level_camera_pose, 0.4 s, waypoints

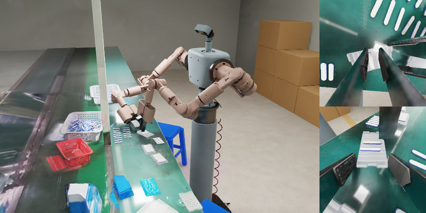R -139 833 1833, 55 61 -57, -71 -1 -70, 63. L -118 807 1774, -21 97 8, -56 -19 81, 19. Camera 851, 0 34 94, 100 0 0
R465708708555561443429499430063 L471702693479597508444481581019

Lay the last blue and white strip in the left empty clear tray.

R465708708556561443429499430060 L455701686461592497478494597024
